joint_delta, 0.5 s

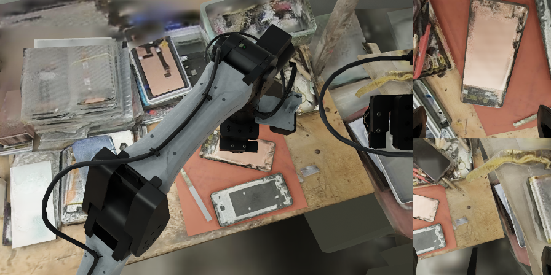R joints -14 76 97 -83 -6 -12, 272 -280 302, 48 -2 -88, -2 -100 1, 98. L joints -40 131 126 -82 0 56, 348 -65 111, 4 -4 -100, -99 10 -5, 90. Camera 50 8 800, 38 -1 -93, -4 -100 0

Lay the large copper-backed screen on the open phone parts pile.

L491543501508500563499
